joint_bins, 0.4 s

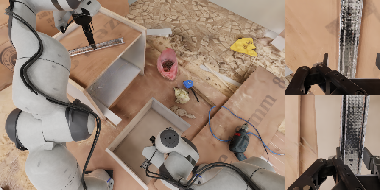R joints 29 -19 36 -167 19 148 88, 170 -40 117, 1 -1 -100, 67 74 0, 41. L joints -7 24 6 -56 -3 80 68, 655 302 476, 1 0 -100, 95 32 1, 81. Camera 87 81 984, 45 -4 -89, -5 -100 2

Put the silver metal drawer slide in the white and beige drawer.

106 167 141 127 87 165 157 3 128 120 127 102 129 146 128 234
